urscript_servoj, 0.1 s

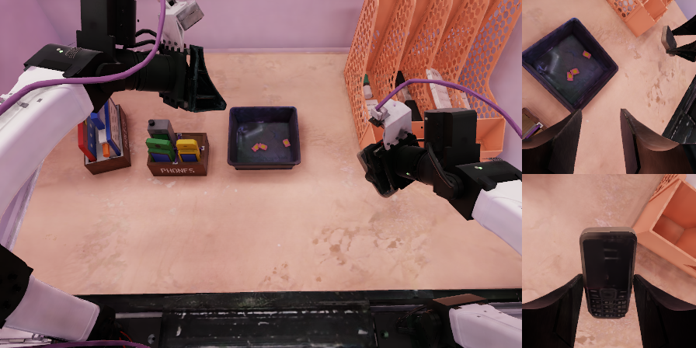R joints 8 69 42 -19 -13 -23, 309 -237 111, 63 30 -72, 53 -84 11, 50. L joints -14 94 85 -32 41 0, 380 98 248, 40 -76 -51, -66 -62 42, 40. Camera -24 18 701, 48 -1 -88, -1 -100 0
servoj([0.1456, 1.2114, 0.7291, -0.3249, -0.2219, -0.3937]) # right
rq_move(111) # right
servoj([-0.2493, 1.6358, 1.4824, -0.5615, 0.7153, 0.0031]) # left
rq_move(137) # left

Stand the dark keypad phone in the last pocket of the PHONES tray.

servoj([0.4369, 1.2059, 0.6454, 0.1103, 0.0452, -0.1254]) # right
rq_move(238) # right
servoj([-0.3428, 1.8056, 1.5118, -0.5318, 0.8988, 0.0744]) # left
rq_move(136) # left
